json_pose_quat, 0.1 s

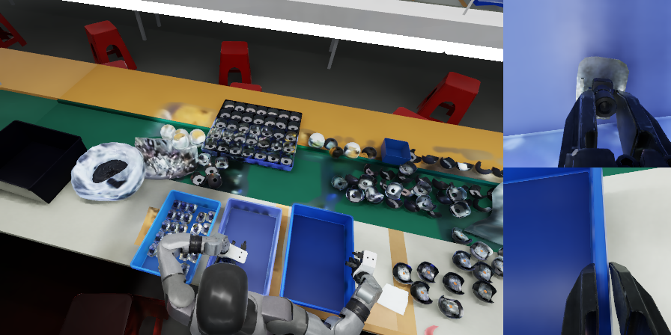R 224 -451 134, 78 -2 -63, -16 -97 -17, 11. L 221 30 58, -6 -16 -99, -94 34 1, 15. Camera -130 -46 1120, 62 0 -79, 5 -100 3
{"right": {"position": [0.224, -0.451, 0.134], "rotation": [0.043, -0.895, 0.112, -0.429], "gripper": 0.011}, "left": {"position": [0.221, 0.030, 0.058], "rotation": [0.072, 0.574, -0.815, 0.046], "gripper": 0.015}}

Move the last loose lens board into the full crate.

{"right": {"position": [0.227, -0.445, 0.135], "rotation": [0.041, -0.901, 0.108, -0.419], "gripper": 0.000}, "left": {"position": [0.224, 0.031, 0.076], "rotation": [0.074, 0.574, -0.814, 0.048], "gripper": 0.000}}
